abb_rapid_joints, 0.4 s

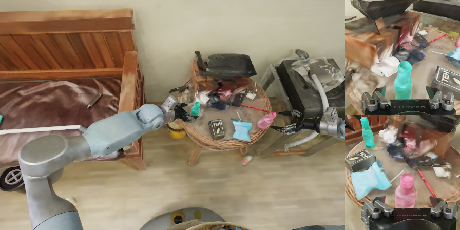R joints -150 3 89 71 66 11 -51, 434 -551 111, 59 49 -64, 64 -77 1, 90. L joints 154 71 -101 -80 -85 17 2, 573 -179 112, 32 -70 -64, -91 -41 0, 81. Camera 120 27 939, 48 -11 -87, -23 -97 0
T_ROB_R: MoveAbsJ [-149.9,3.0,89.1,70.6,66.1,10.7,-50.9], vmax, fine, tool0;
T_ROB_R: g_MoveTo 90.5;
T_ROB_L: MoveAbsJ [154.4,71.3,-101.1,-80.1,-84.8,17.4,1.7], vmax, fine, tool0;
T_ROB_L: g_MoveTo 81.3;

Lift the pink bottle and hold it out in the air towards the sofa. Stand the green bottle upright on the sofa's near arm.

T_ROB_R: MoveAbsJ [-151.8,-1.4,86.8,70.3,68.7,12.0,-47.0], vmax, fine, tool0;
T_ROB_R: g_MoveTo 50.0;
T_ROB_L: MoveAbsJ [157.0,77.2,-100.5,-71.9,-84.8,16.7,2.9], vmax, fine, tool0;
T_ROB_L: g_MoveTo 41.1;
